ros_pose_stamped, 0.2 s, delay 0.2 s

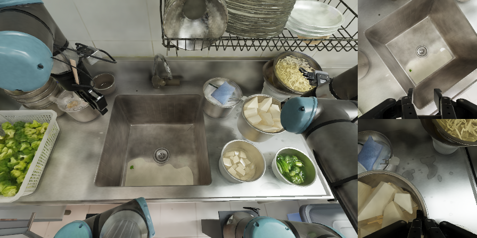R 380 -420 239, 25 4 -97, -17 -98 -8, 3. L 369 237 314, -3 -8 -100, -57 -81 8, 40. Camera 62 -10 746, 52 -2 -85, -2 -100 1
right_pose: {position: {x: 0.3802, y: -0.4199, z: 0.2392}, orientation: {x: -0.988, y: 0.089, z: -0.123, w: 0.032}}
right_gripper: {position: 0.0032}
left_pose: {position: {x: 0.3687, y: 0.2372, z: 0.3137}, orientation: {x: 0.953, y: -0.302, z: -0.004, w: 0.042}}
left_gripper: {position: 0.0404}

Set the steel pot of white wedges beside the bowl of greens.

right_pose: {position: {x: 0.4112, y: -0.5332, z: 0.1893}, orientation: {x: -0.983, y: 0.133, z: -0.122, w: 0.020}}
right_gripper: {position: 0.0000}
left_pose: {position: {x: 0.3687, y: 0.2370, z: 0.3135}, orientation: {x: 0.952, y: -0.302, z: -0.004, w: 0.042}}
left_gripper: {position: 0.0400}
